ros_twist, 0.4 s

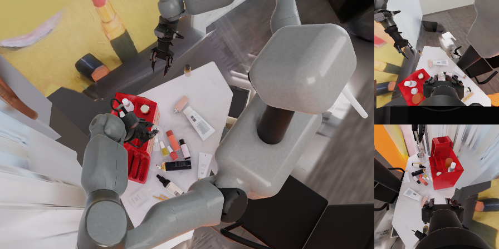R 492 -103 222, -12 49 -86, 96 27 1, 48. L 330 122 323, -15 -47 -87, -95 31 0, 29. Camera 59 294 1422, 16 -22 -96, -81 -59 0

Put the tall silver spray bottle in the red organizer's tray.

right_twist: {linear: {x: -0.021, y: -0.099, z: -0.057}, angular: {x: 0.00, y: 0.00, z: 0.00}}
right_gripper: {position: 0.049}
left_twist: {linear: {x: 0.094, y: 0.064, z: 0.033}, angular: {x: 0.01, y: 0.01, z: 0.06}}
left_gripper: {position: 0.000}
